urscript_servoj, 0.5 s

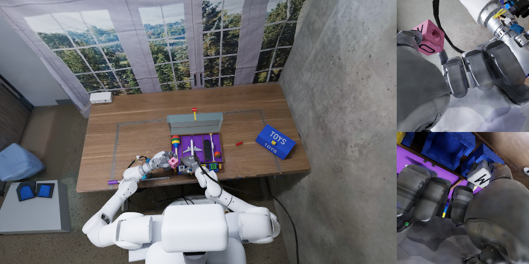R joints -53 -29 -54 -127 -66 -40 42, 395 83 44, -4 25 -97, -100 -7 3, 34, tips -46 -145 242, -43 -188 242, -15 -141 140, 8 -146 132, 23 -149 128. L joints 59 50 30 -94 -75 -23 -63, 331 125 290, -57 -69 44, 72 -68 -15, 33, tips -63 139 232, -63 182 232, -27 144 136, -6 144 133, 13 147 129. Camera -112 -8 1353, 51 0 -86, 0 -100 0
servoj([-0.9171, -0.4986, -0.9348, -2.2167, -1.1604, -0.6932, 0.7361]) # right
rq_move(162) # right
set_thumb([-0.046, -0.145, 0.242]) # right
set_index([-0.043, -0.188, 0.242]) # right
set_middle([-0.015, -0.141, 0.140]) # right
set_ring([0.008, -0.146, 0.132]) # right
set_little([0.023, -0.149, 0.128]) # right
servoj([1.0312, 0.8799, 0.5201, -1.6451, -1.3151, -0.3958, -1.1029]) # left
rq_move(163) # left
set_thumb([-0.063, 0.139, 0.232]) # left
set_index([-0.063, 0.182, 0.232]) # left
set_middle([-0.027, 0.144, 0.136]) # left
set_ring([-0.006, 0.144, 0.133]) # left
set_little([0.013, 0.147, 0.129]) # left

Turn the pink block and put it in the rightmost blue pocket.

servoj([-0.9156, -0.4982, -0.9346, -2.2205, -1.1623, -0.6944, 0.7387]) # right
rq_move(129) # right
set_thumb([-0.048, -0.141, 0.243]) # right
set_index([-0.045, -0.193, 0.243]) # right
rq_move(255) # left
